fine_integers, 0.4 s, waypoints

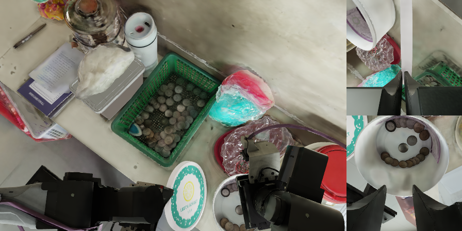R 257 -157 155, 13 17 -98, 71 -70 -3, 37. L 176 12 141, 24 -51 -83, -34 75 -56, 2. Camera 169 -12 795, 24 18 -95, 57 -82 -1
25711,-15669,15523,-27913,-11569,-2770,3729,17598,1156,14104,-6095,28138,-8608,232

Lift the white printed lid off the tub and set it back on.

26149,-15508,18400,-27924,-11493,-3496,3772,17396,1344,13616,-6229,28347,-8415,0
